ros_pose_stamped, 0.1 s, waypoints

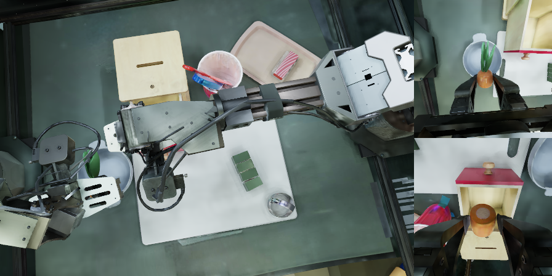R 30 63 153, 23 -1 -97, -1 100 -2, 36. L -66 211 98, 28 -5 -96, 8 -99 7, 35. Camera -124 -1 705, 20 -4 -98, -17 -99 0
right_pose: {position: {x: 0.0297, y: 0.0634, z: 0.1529}, orientation: {x: -0.004, y: 0.993, z: -0.008, w: 0.114}}
right_gripper: {position: 0.0364}
left_pose: {position: {x: -0.0656, y: 0.2114, z: 0.0978}, orientation: {x: 0.989, y: 0.043, z: 0.138, w: 0.030}}
left_gripper: {position: 0.0348}

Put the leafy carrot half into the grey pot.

right_pose: {position: {x: 0.0355, y: 0.0698, z: 0.1415}, orientation: {x: 0.003, y: 0.994, z: -0.005, w: 0.106}}
right_gripper: {position: 0.0000}
left_pose: {position: {x: -0.0645, y: 0.2118, z: 0.0969}, orientation: {x: 0.989, y: 0.044, z: 0.141, w: 0.028}}
left_gripper: {position: 0.0000}
